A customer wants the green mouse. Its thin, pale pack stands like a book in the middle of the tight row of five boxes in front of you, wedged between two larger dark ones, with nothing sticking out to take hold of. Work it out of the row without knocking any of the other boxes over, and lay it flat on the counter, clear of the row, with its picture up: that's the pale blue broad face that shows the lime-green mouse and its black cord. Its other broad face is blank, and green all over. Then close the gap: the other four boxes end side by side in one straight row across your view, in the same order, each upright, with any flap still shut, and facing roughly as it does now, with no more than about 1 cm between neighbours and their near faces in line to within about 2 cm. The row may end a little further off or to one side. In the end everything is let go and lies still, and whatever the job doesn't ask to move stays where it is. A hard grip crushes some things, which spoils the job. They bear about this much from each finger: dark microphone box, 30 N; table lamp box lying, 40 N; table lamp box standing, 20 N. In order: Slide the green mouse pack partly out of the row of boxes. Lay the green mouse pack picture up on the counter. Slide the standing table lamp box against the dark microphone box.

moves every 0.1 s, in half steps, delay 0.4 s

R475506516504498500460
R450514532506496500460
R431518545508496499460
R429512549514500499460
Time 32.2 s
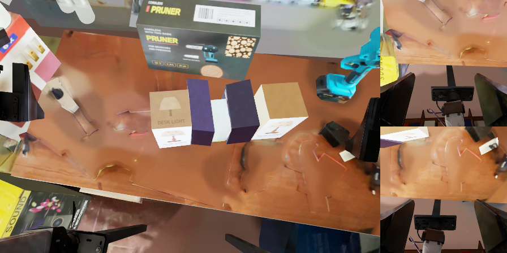C568 R585605283504587549600500491087 L411608304507590543599498488087

R436508551518504499460
R438508553518506501478
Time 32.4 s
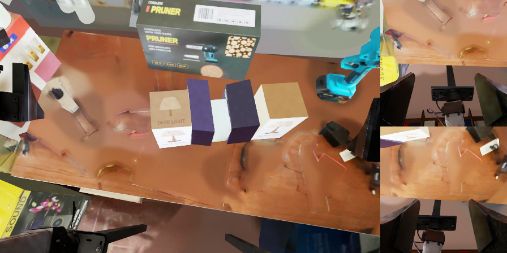C568 R582607285502587549600501495048 L411608304507590543599498488087

R438504553520508501500
R436502555520508501500
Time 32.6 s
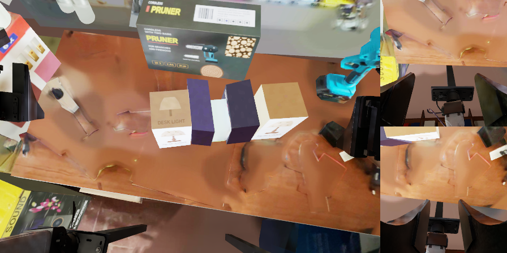C568 R575609288500587549600501499022 L411608304507590543599498488087

R436506557518506501500
R434510561516506501500
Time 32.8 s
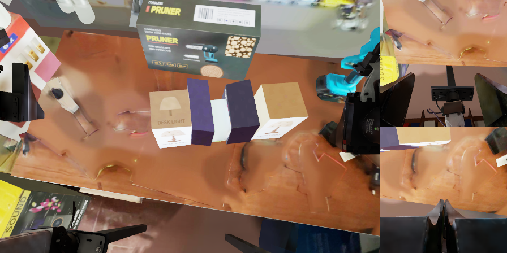C568 R569611292499586551600501501000 L411608304507590543599498488087

R435518565514506501500
R433522565514506499500
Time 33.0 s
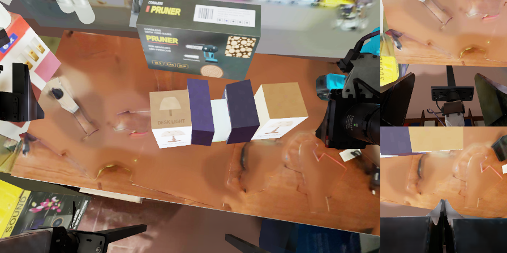C568 R563612295498584554600501502000 L411608304507590543599498488087

R433520563514506499500
R433516563516506501500
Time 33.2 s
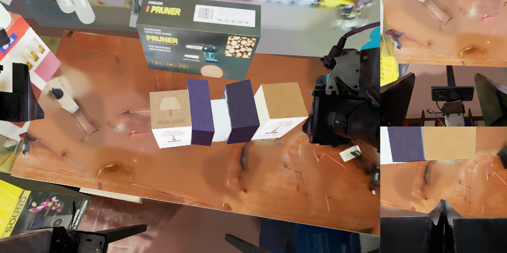C568 R557612298497582557600501504000 L411608304507590543599498488087

R434516563516506501500
R433514563518506501500
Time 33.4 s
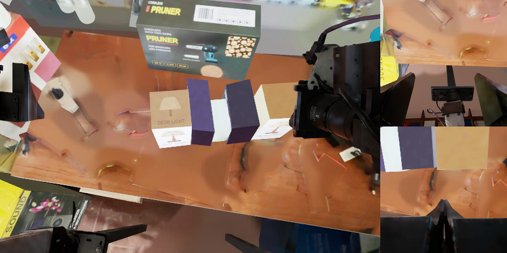C568 R551615303496581559600501505000 L411608304507590543599498488087

R431514563518504501500
R434510563516504503500
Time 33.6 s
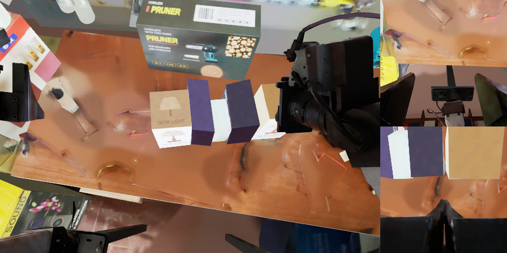C568 R545617306496580560600500507000 L411608304507590543599498488087

R454502552514506503500
R461492547516506503500
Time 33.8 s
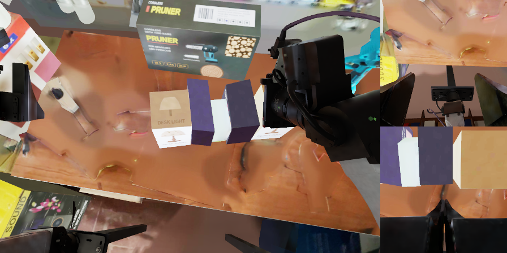C568 R539619310495578562600500508000 L411608304507590543599498488087

R463482543518506503500
R461478543518504505500
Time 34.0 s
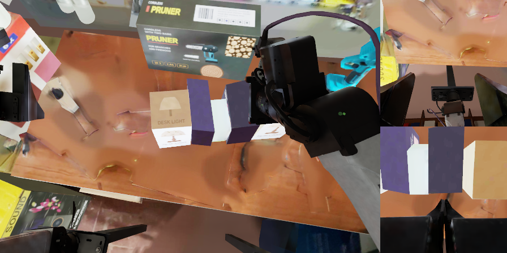C568 R533622314495577563600499509000 L411608304507590543599498488087

R465482541516504505500
R471484536512506503500
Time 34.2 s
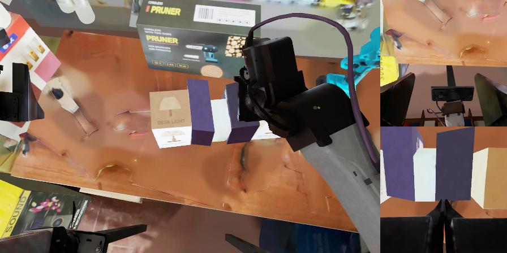C568 R531624316495577563600498509000 L411608304507590543599498488087

R476484530512506503500
R476482528512504503500
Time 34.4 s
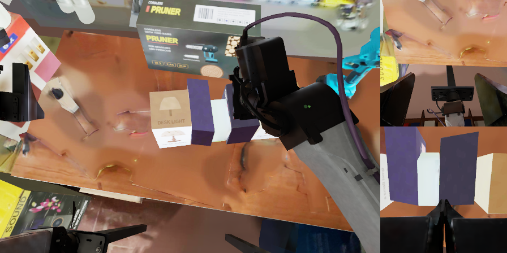C568 R528624318495576565599498510000 L411608304507590543599498488087

R480484526512504503500
R480486526510504503500
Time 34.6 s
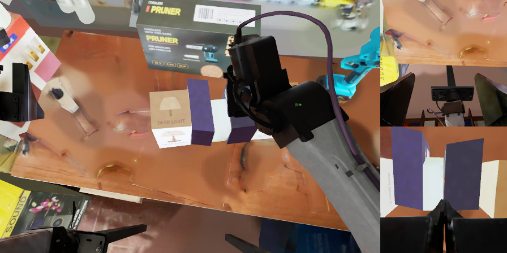C568 R526625319494575566599498510000 L411608304507590543599498488087

R478486528510504503500
R482484523510506503500
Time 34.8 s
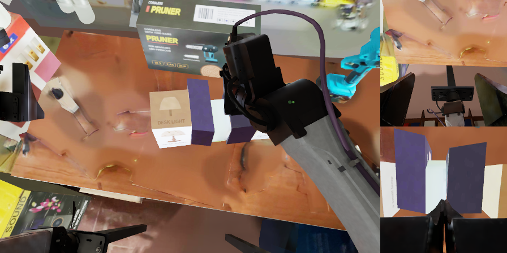C568 R524624320494574567599498511000 L411608304507590543599498488087

R485482519510506503500
R491480517510506503500
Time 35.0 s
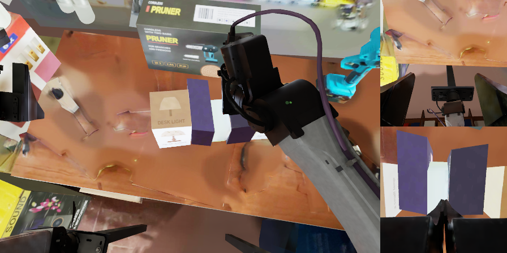C568 R523625321494574567599498511000 L411608304507590543599498488087

R493480517508506503500
R493482517508506503500
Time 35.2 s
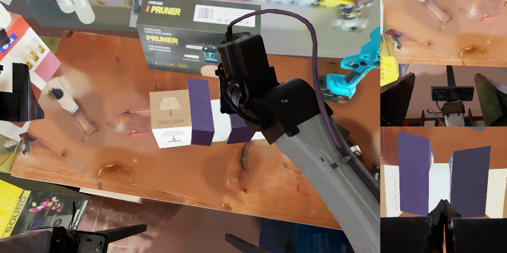C568 R522625322494574567599498511000 L411608304507590543599498488087

R493482517508506503500
R493484515508506503500
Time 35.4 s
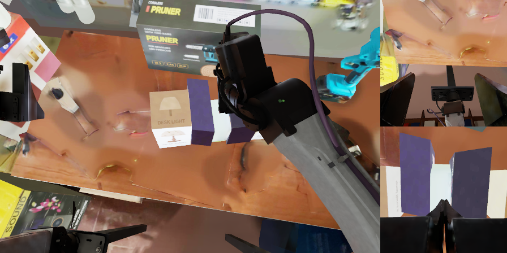C568 R522625322494573568599498511000 L411608304507590543599498488087

R493484515508506503500
R493484515508504503500
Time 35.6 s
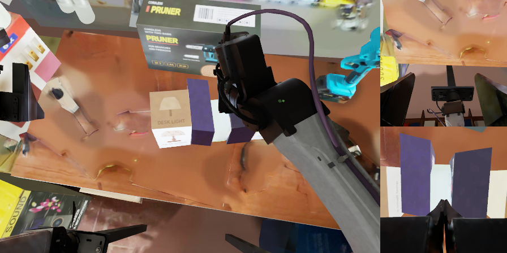C568 R522625322494573568599498511000 L411608304507590543599498488087

R493484515508504503500
R493484515508504503500
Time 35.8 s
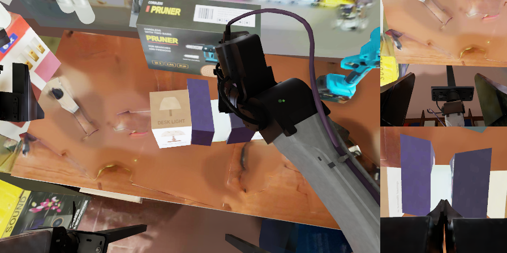C568 R522625322494573568599498511000 L411608304507590543599498488087

R495486514506504502500
R495486512506504502500
R495486512506504502500
R495486512506504502500
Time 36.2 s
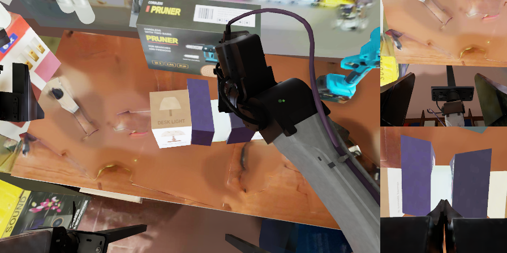C568 R522625323494573568599499511000 L411608304507590543599498488087

R495486512506504502500
R495486512506504502500
R495488510506504502500
R497492508504504502500
R496494506
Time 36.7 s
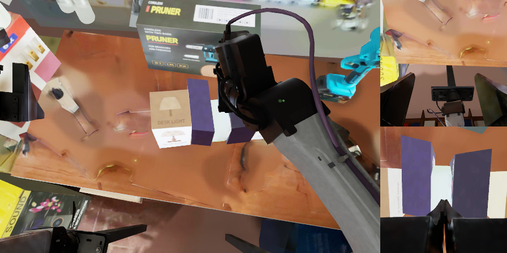C568 R522625323494573568599499511000 L411608304507590543599498488087

R496496504
R498496504
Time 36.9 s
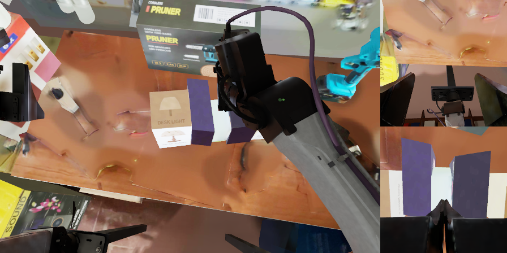C568 R522624323494572569600499510000 L411608304507590543599498488087

R498498502
R498498502
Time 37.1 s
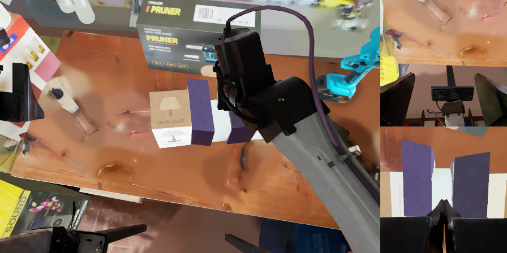C568 R521623324494571570600499509000 L411608304507590543599498488087

R498498502
R494514527496500500500
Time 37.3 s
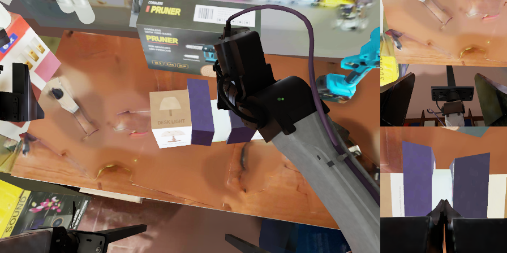C568 R521623324495571570600499509000 L411608304507590543599498488087

R492532551490500501500
R491550569484500499500
R497550542482500499500
R507556534478498498500
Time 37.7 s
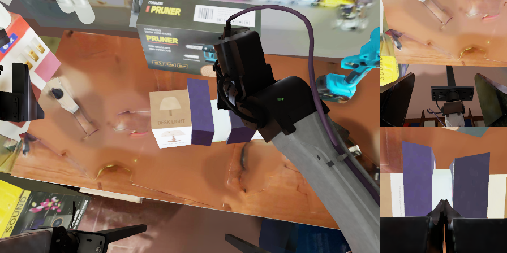C568 R521623325494571570600499509000 L411608304507590543599498488087

R506554530476496498500
R501554540478496500500
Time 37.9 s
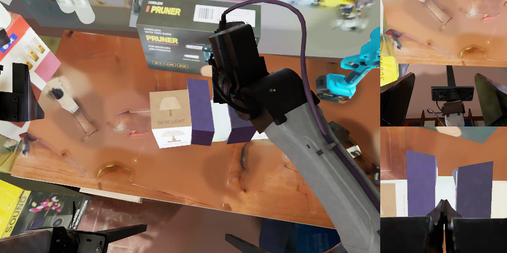C568 R518625332494571570600499509000 L411608304507590543599498488087

R504578532478496498500
R509596519476496498500
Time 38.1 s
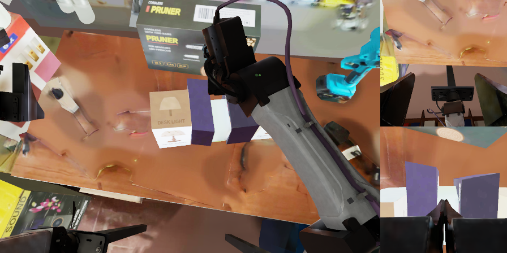C568 R518630336496574567600499508000 L411608304507590543599498488087

R510574503480494497500
R508570505486494499500
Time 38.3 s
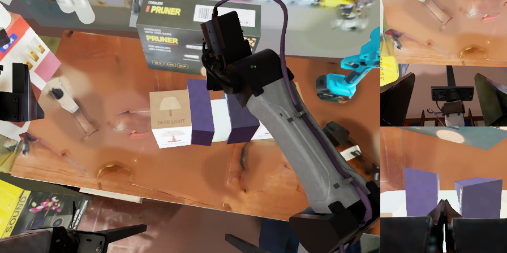C568 R516631342495574567600500507000 L411608304507590543599498488087

R505568510492494501500
R507562485494494500500
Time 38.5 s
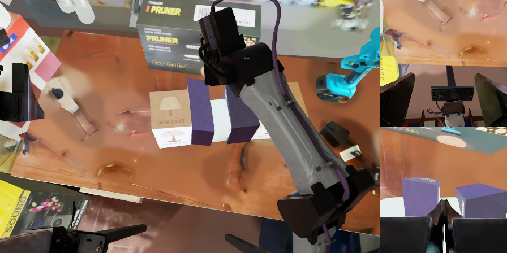C568 R517638345496577563600500507000 L411608304507590543599498488087

R509556459494494500500
R511526437496494500500
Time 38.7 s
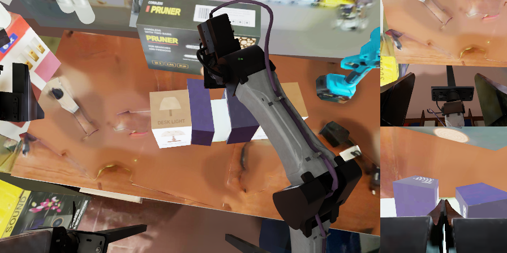C568 R517643345496579561600499507000 L411608304507590543599498488087

R505472433506494506500
R495448432511494509500
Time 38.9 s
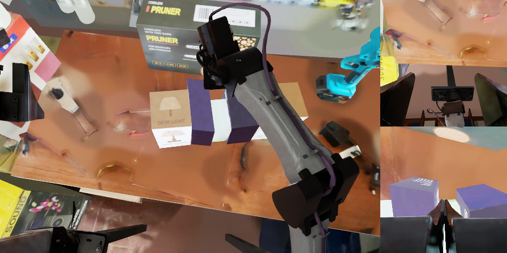C568 R517648346497580560600499507000 L411608304507590543599498488087

R495450428511496509500
R498464424507498508500
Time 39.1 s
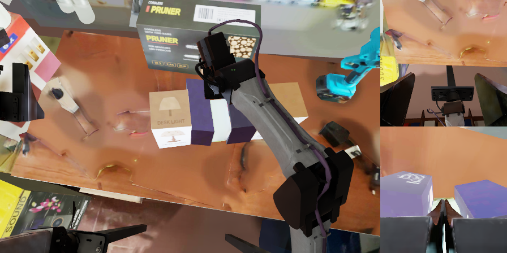C568 R520658341500584555600496506000 L411608304507590543599498488087

R504474421504500506500
R506450439504500504500
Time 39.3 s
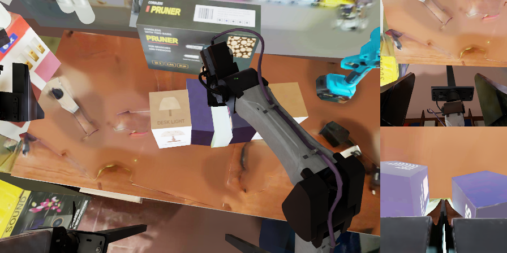C568 R520656336499583556600496508000 L411608304507590543599498488087

R509422455506500504500
R510420471506502502500
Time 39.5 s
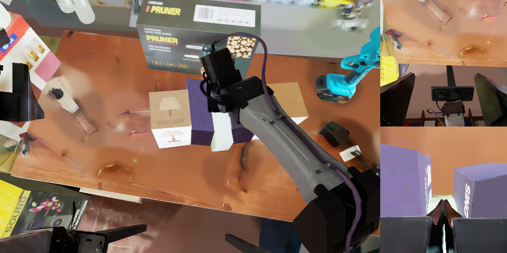C568 R520654330497582558600498509000 L411608304507590543599498488087

R516406477506502502500 L527506490504498500500
R515392483508502501500 L555514480506498500500
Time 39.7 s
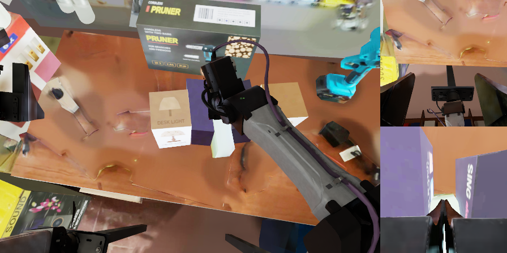C568 R519653326496581558600499509000 L411608304507590543599498488087

R517382483508502501500 L576514470510496499500
R518404479 L553496478516492501500
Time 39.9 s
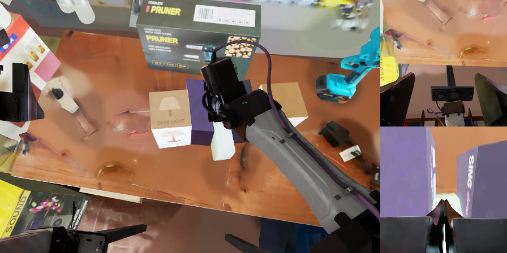C568 R519649325495580559600499509000 L411608304507590543599498488087

R536416473502506504500 L547490482520486501500
R554424468498512506500 L553496484520484503500
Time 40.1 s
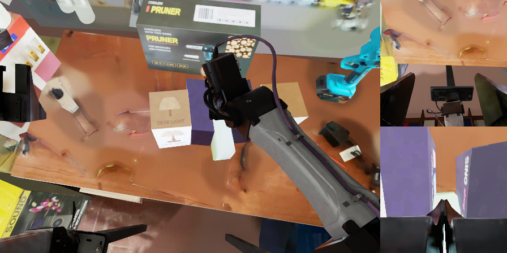C568 R519643326495579561600500509000 L415611303508591541599497486087

R566418471497518510500 L569506479518484503500
R556426476499516510500 L545500487516484501500
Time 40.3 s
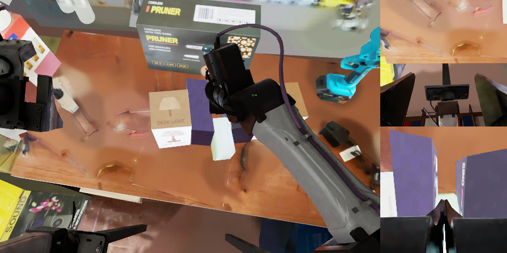C568 R519635327494576564600501509000 L423612299510590541599497483087

R560442471497518514500 L541496491518480499500
R563462463493520519500 L547498488520480499500
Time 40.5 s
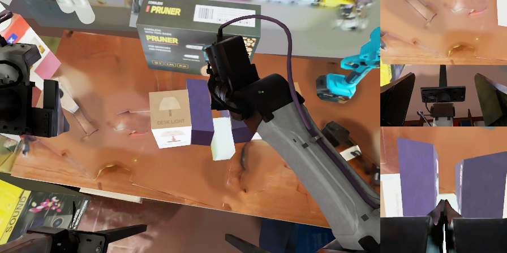C568 R520632326494576564600501508000 L427613297509589544599498485087

R571472463490522523500 L567504479520484499500
R558478466491518519500 L543498487518482499500
